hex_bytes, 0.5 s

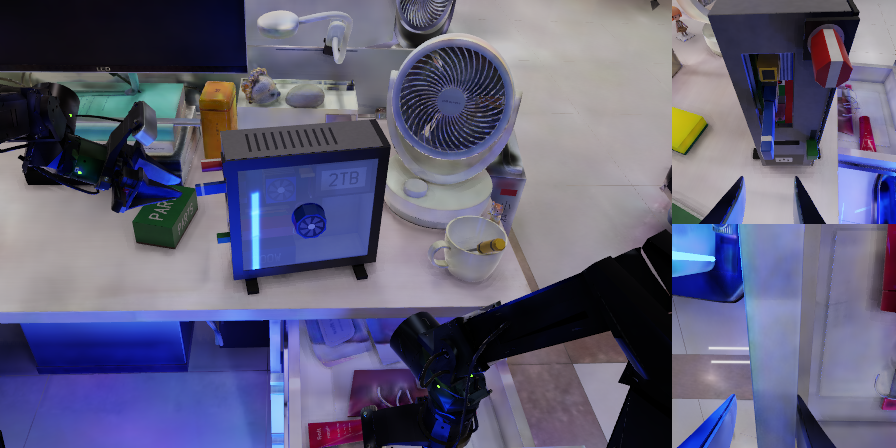R 165 736 411, -1 100 -2, -6 2 100, 34. L -204 527 707, 86 46 22, 25 2 -97, 28. Camera 699, 3 64 77, 100 -5 0

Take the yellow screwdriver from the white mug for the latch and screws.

6F996B53D7A3855A739CD800800800800800800AEB
